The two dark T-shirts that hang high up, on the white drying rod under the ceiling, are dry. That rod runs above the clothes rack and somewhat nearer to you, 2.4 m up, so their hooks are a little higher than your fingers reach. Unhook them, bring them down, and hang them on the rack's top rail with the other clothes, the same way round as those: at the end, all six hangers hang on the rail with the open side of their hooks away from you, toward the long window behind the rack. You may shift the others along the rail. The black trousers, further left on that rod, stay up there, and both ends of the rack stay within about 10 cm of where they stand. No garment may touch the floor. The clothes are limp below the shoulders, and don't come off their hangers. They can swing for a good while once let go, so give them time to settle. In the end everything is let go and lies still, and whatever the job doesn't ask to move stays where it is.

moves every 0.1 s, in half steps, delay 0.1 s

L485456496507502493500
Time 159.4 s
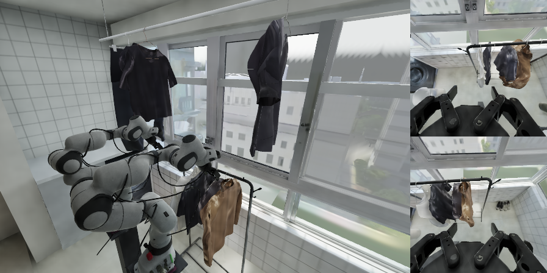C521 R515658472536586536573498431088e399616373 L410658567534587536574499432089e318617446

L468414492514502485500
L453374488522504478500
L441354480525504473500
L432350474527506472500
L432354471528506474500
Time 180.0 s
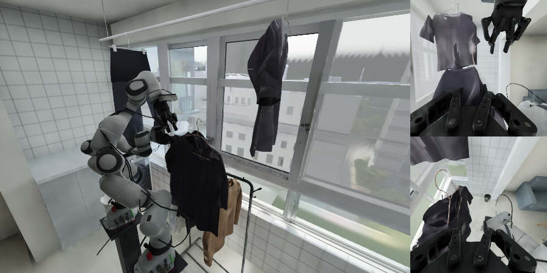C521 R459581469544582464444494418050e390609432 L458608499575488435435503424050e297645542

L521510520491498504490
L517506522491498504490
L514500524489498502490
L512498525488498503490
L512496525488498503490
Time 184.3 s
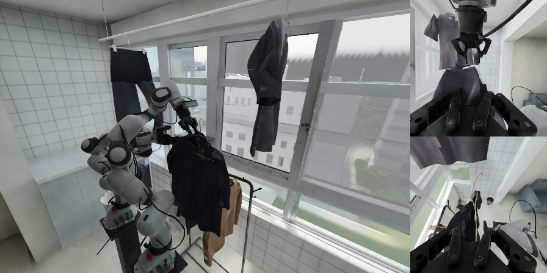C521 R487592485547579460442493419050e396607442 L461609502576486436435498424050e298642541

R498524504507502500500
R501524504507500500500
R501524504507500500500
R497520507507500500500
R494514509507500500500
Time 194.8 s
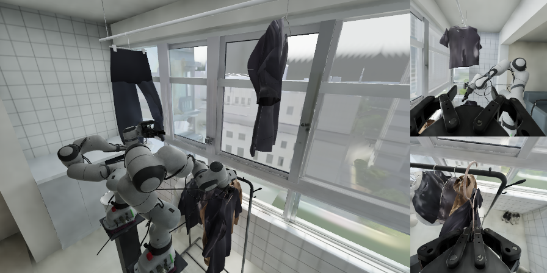C521 R541697487526584547588499453005e443591393 L423609534576486436435498424088e282640499

R518526541
R516524538
R512520535502502503495
R511516534
R510516532
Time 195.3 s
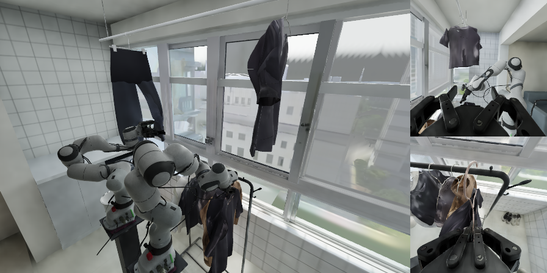C521 R544701492526584548588499453005e450589398 L423609534576486436435498424088e282640499

R510516532504504502495
R510516532504504502495
R506512530
R504508524
R503504522
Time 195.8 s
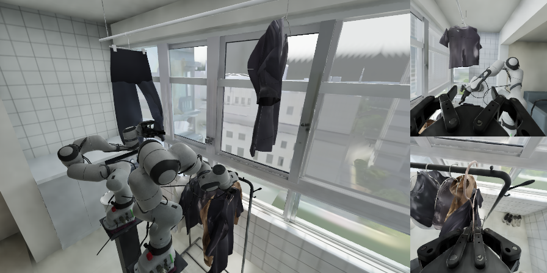C521 R545704494527583548588499453005e454589401 L423609534575486436435498424088e282640499

R501502519
R501500519
R501500519
R501500516
R502502511
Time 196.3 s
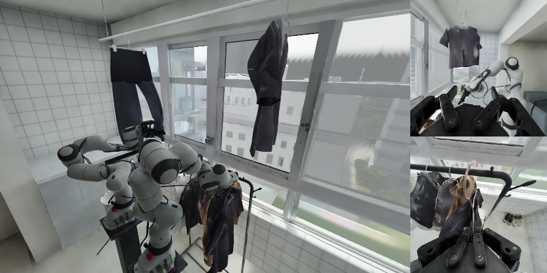C521 R545704495526583549588500452005e455589402 L423609534575486436435498424088e282640499

R501502504
hold
hold
hold
hold
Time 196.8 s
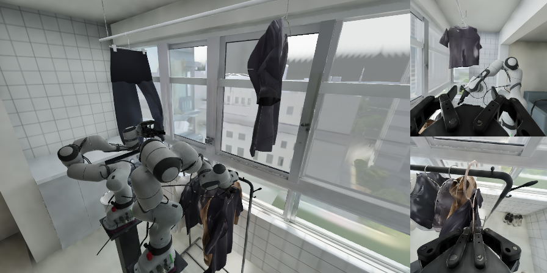C521 R545704497526583549588500452005e456589404 L423609534575486436435498424088e282640499

hold
hold
hold
hold
hold
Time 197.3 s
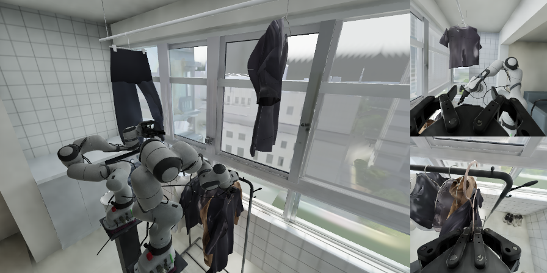C521 R545704497526583549588500452005e456589404 L423609534575486436435498424088e282640499

hold
hold
hold
hold
hold
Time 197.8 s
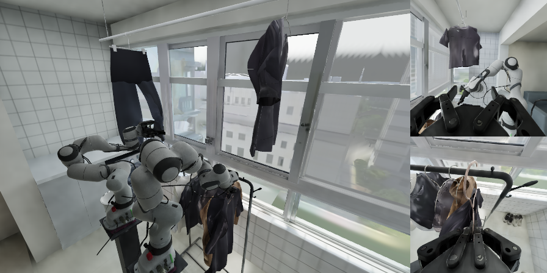C521 R545704497526583549588500452005e456589404 L423609534575486436435498424088e282640499

hold
hold
hold
hold
hold
R497502499
